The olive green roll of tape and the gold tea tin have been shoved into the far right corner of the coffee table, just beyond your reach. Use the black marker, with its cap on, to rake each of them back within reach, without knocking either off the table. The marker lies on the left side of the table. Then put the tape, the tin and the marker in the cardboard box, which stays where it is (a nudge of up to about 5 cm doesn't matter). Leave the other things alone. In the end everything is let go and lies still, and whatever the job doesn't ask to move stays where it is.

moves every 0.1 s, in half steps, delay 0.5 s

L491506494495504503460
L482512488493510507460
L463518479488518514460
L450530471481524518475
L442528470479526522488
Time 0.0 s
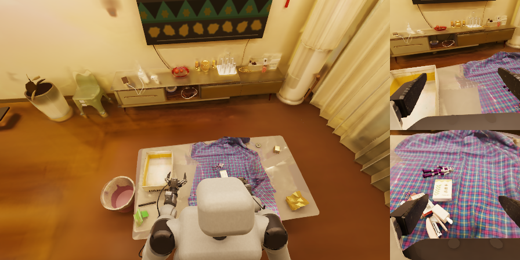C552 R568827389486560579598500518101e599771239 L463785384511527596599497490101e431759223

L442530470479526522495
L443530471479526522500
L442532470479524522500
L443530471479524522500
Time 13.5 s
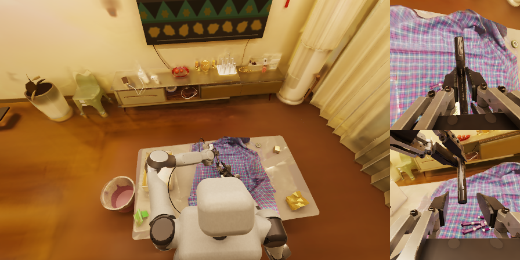C552 R538817418464531588592525529034e599781266 L536813434531580551592460506013e441710359

R500500500500500500489e508498504
L500500500500498500538
L500500500500498500538
R511514502498502501490 L502500499499500498532
R522528504497504502490 L502500499499500498513
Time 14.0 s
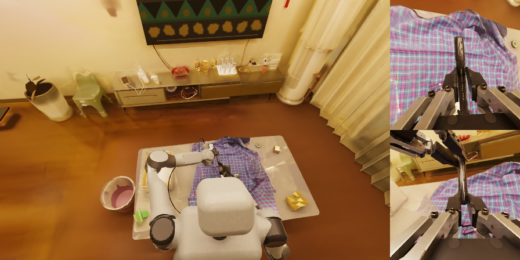C552 R538818418464531588592525529013e598781267 L536813434531580551591460506013e441710359

R543536509496510505490
R558532516496514508490
R565520520492516510490
R570506524492516510490e509498506
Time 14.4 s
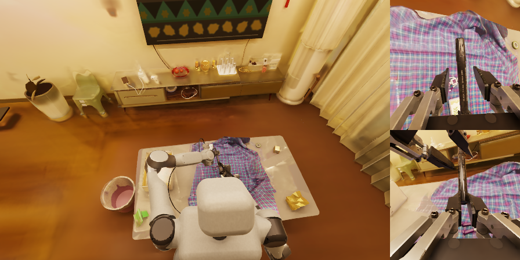C552 R538818418464531588592525529013e599781267 L536813434531580552591460507042e441710359

R570496527495518511490e511498509
R570496527494518509490
R569496525492516510490
R571492528494518512490
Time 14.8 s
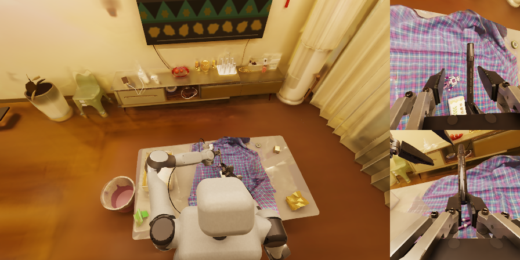C552 R546824420469533589593530521013e598781267 L536813434531580551591460507050e441710359

R573494527494518512490
R569496525492518510490
R572494525492518510490
R568492528494518512490
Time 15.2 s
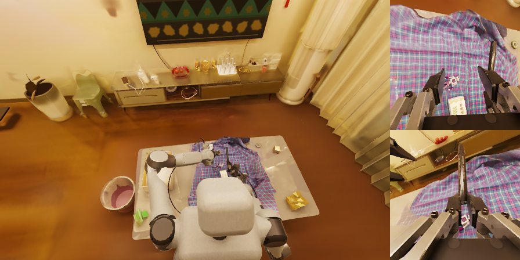C552 R560824424477535591592538508013e599781268 L536813434531580551591460507050e441710359

R571494528495518511490
R569494525494518512490
R569496525492518510490e508500526
R568492528492518510490e511498529
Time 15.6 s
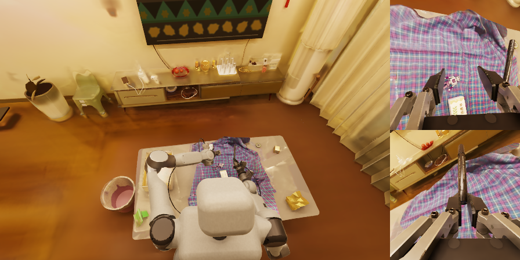C552 R575823430486539591588547493013e598781271 L536813434531580551591460507050e441710359

R570494527492518510490
R570494527495518511490
R570494527494518512490
R569496525494518512490
